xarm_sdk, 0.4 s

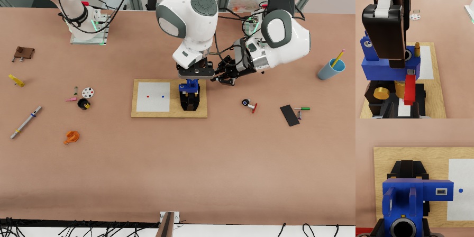R 411 85 224, 0 -1 -100, 0 -100 1, 46. L 399 176 207, 0 -79 -62, -100 -1 1, 25. Camera 840 27 936, -32 0 -95, -1 100 0
right.set_servo_cartesian([410.7, 84.8, 224.3, 179.4, 0.1, 0.1])
right.set_gripper_position(443)
left.set_servo_cartesian([399.0, 175.8, 207.2, 179.5, -52.0, -89.0])
left.set_gripper_position(243)

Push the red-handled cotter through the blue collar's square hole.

right.set_servo_cartesian([410.6, 84.9, 224.4, 179.4, 0.1, 0.0])
right.set_gripper_position(60)
left.set_servo_cartesian([390.8, 188.5, 198.8, 179.7, -52.2, -90.2])
left.set_gripper_position(1)
